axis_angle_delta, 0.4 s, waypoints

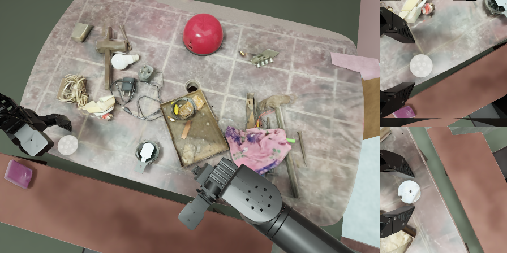R 294 -211 8, 0 0 -100, 41 91 0, 65. L 301 287 73, 0 0 -100, -86 50 0, 87. Camera 270 -168 761, 25 8 -97, 25 -97 -1

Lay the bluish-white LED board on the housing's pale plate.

right position: 0.0 0.0 -0.1; rotation: 0.09 0.06 -0.99 0.2; gripper: 6.4
left position: 0.0 0.0 0.0; rotation: 0.89 -0.43 0.17 0.1; gripper: 8.7
